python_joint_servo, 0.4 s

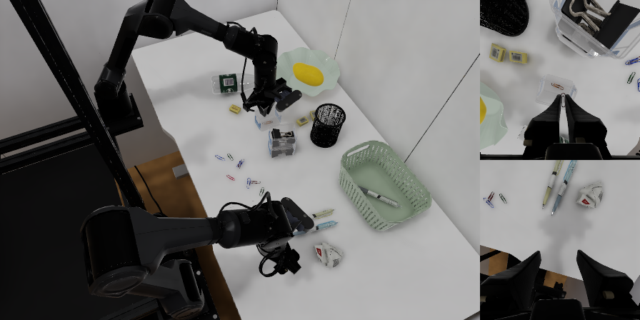R joints -4 72 -36 7 51 -25, 206 -296 108, 14 10 -99, 31 -95 -5, 64. L joints -29 120 -93 3 63 43, 381 99 67, 4 -1 -100, -96 -28 -4, 7. Camera 38 -514 883, 21 50 -84, 92 -40 -1
right.servo_j([-0.064, 1.254, -0.629, 0.119, 0.881, -0.438])
right.gripper.move(0.064)
left.servo_j([-0.512, 2.101, -1.629, 0.052, 1.099, 0.745])
left.gripper.move(0.007)

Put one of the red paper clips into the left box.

left.servo_j([-0.477, 2.140, -1.688, 0.031, 1.109, 0.763])
left.gripper.move(0.000)
